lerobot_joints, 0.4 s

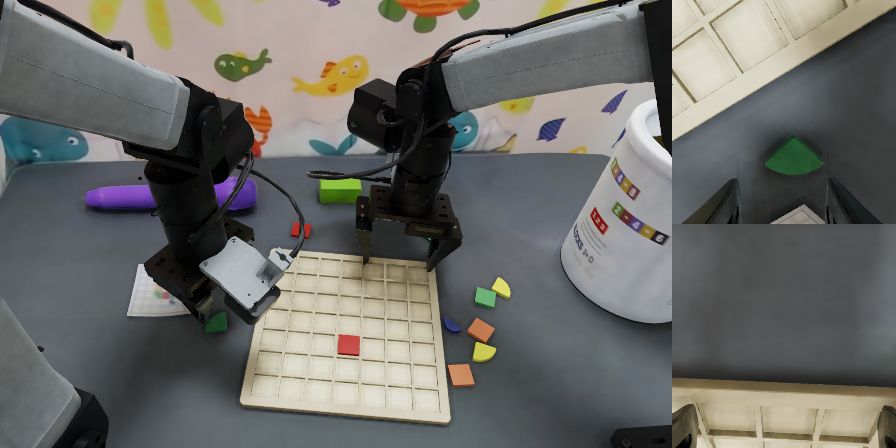R joints 41 125 91 -60 -9 49, 281 -33 22, -15 8 -99, -15 -99 -5, 84. L joints -24 89 48 -50 6 105, 208 198 38, -6 -9 -99, -78 63 -1, 43. Camera -151 123 521, 70 -11 -70, -9 -99 6
{"right_j1.pos": 40.7, "right_j2.pos": 125.1, "right_j3.pos": 91.2, "right_j4.pos": -59.8, "right_j5.pos": -9.0, "right_j6.pos": 49.0, "right_grip.pos": 86, "left_j1.pos": -24.0, "left_j2.pos": 89.0, "left_j3.pos": 48.0, "left_j4.pos": -50.0, "left_j5.pos": 6.2, "left_j6.pos": 105.2, "left_grip.pos": 44}

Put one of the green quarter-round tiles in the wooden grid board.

{"right_j1.pos": 40.2, "right_j2.pos": 127.9, "right_j3.pos": 89.2, "right_j4.pos": -59.1, "right_j5.pos": -9.0, "right_j6.pos": 48.1, "right_grip.pos": 85, "left_j1.pos": -23.7, "left_j2.pos": 90.6, "left_j3.pos": 47.2, "left_j4.pos": -49.9, "left_j5.pos": 7.4, "left_j6.pos": 105.5, "left_grip.pos": 45}
